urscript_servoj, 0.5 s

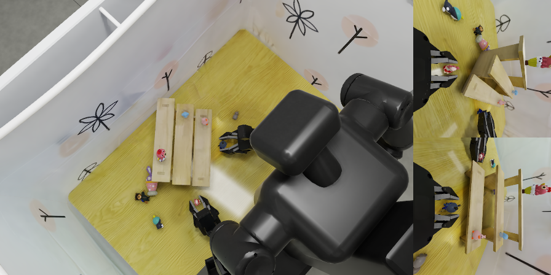R joints 31 -18 27 -109 8 15 15, 247 -12 38, 56 61 -56, 73 -68 -1, 38. L joints 55 26 -12 -105 9 -11 7, 171 211 24, 80 -22 -56, -26 -96 0, 30. Camera 101 225 1349, 16 -16 -98, -72 -69 0
servoj([0.5372, -0.3167, 0.4778, -1.8975, 0.1475, 0.2633, 0.2547]) # right
rq_move(164) # right
servoj([0.9515, 0.4452, -0.2113, -1.8356, 0.1655, -0.1875, 0.1246]) # left
rq_move(183) # left

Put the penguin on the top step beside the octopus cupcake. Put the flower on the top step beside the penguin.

servoj([0.5378, -0.3186, 0.4792, -1.8986, 0.1469, 0.2593, 0.2487]) # right
rq_move(194) # right
rq_move(211) # left
